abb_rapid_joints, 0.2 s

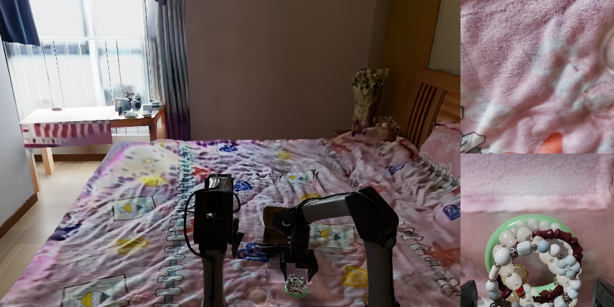R joints 35 102 70 -58 0 43, 259 -49 82, 0 0 -100, -13 -99 0, 73. L joints -6 95 82 -77 0 18, 290 201 175, 0 0 -100, -40 -92 0, 92. Camera -704 233 897, 93 -6 -36, -6 -100 0
T_ROB_R: MoveAbsJ [35.1,102.4,70.5,-58.2,0.4,42.9], vmax, fine, tool0;
T_ROB_R: g_MoveTo 73.2;
T_ROB_L: MoveAbsJ [-5.9,94.8,81.6,-77.2,0.0,17.6], vmax, fine, tool0;
T_ROB_L: g_MoveTo 91.9;

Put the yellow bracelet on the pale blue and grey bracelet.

T_ROB_R: MoveAbsJ [35.1,101.1,74.3,-61.5,0.3,42.8], vmax, fine, tool0;
T_ROB_R: g_MoveTo 74.0;
T_ROB_L: g_MoveTo 92.5;
